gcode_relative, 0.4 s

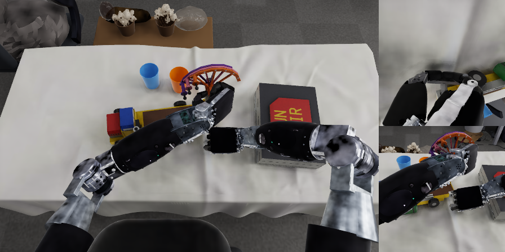R 387 -104 14, 30 33 -89, -15 94 30, 0, tips 27 31 139, 16 53 137, 2 26 75, -14 30 76, -32 34 79. L 487 -86 175, 86 7 -50, 8 -100 0, 19, tips -16 28 139, -5 71 136, 6 33 70, 22 35 69, 39 39 69. Camera 112 -23 772, 42 0 -91, -1 -100 0

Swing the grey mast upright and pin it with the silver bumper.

T1 G91 G1 X-5.9 Y-1.2 Z-0.8 A0.0 B-0.2 C0.6 S0.0
T2 G91 G1 X1.3 Y0.5 Z0.3 A0.0 B0.0 C0.0 S0.0
